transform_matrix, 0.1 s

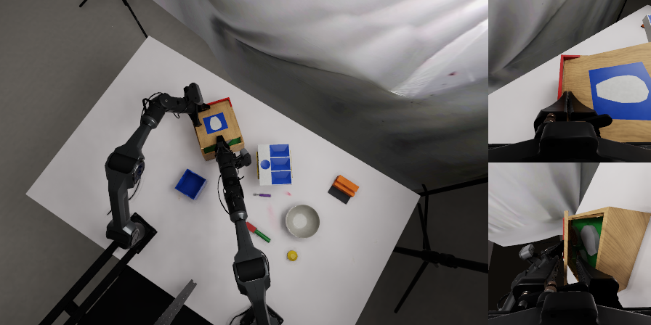R 470 193 148, 65 68 -33, -21 -26 -94, 31. L 562 329 109, 54 -44 -72, -64 -77 -1, 0. Camera 276 -30 1187, 16 10 -98, 54 -84 0
right matrix: 0.732 -0.206 0.650 0.470 -0.681 -0.264 0.683 0.193 0.031 -0.942 -0.334 0.148; gripper: 0.031
left matrix: 0.552 -0.636 0.540 0.562 -0.462 -0.772 -0.437 0.329 0.695 -0.009 -0.719 0.109; gripper: 0.000

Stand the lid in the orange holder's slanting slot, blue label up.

right matrix: 0.727 -0.208 0.655 0.471 -0.687 -0.256 0.681 0.193 0.026 -0.944 -0.329 0.149; gripper: 0.000
left matrix: 0.551 -0.636 0.540 0.562 -0.462 -0.772 -0.437 0.329 0.695 -0.009 -0.719 0.109
